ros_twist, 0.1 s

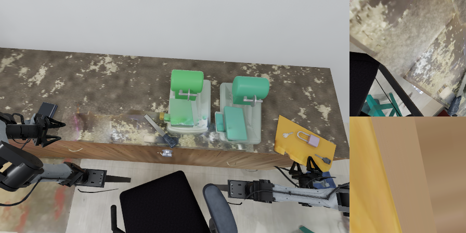R 158 -676 -2, 99 -11 -10, -8 21 -98, 83. L 183 485 151, 26 -58 -77, 73 -41 55, 70. Camera 5 -41 950, 34 2 -94, 7 -100 0

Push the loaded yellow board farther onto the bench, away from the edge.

right_twist: {linear: {x: 0.002, y: 0.018, z: 0.005}, angular: {x: 0.20, y: 0.62, z: -0.05}}
right_gripper: {position: 0.084}
left_twist: {linear: {x: 0.000, y: 0.000, z: 0.000}, angular: {x: 0.00, y: 0.00, z: 0.00}}
left_gripper: {position: 0.070}
